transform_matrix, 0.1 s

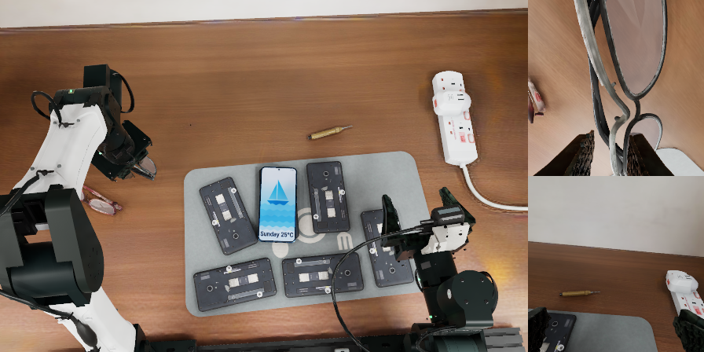R 244 -236 175, 99 10 -9, 10 -99 6, 88. L 365 275 66, 1 0 -100, 74 -67 1, 20. Camera 35 20 886, 34 0 -94, -3 -100 -1
right matrix: 0.080 0.103 0.991 0.244 0.064 -0.993 0.098 -0.236 0.995 0.056 -0.086 0.175; gripper: 0.088
left matrix: 0.673 0.740 0.013 0.365 0.740 -0.673 -0.002 0.275 0.007 0.011 -1.000 0.066; gripper: 0.020

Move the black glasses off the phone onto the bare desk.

left matrix: 0.627 0.779 -0.005 0.364 0.779 -0.627 -0.001 0.281 -0.004 -0.004 -1.000 0.040; gripper: 0.018
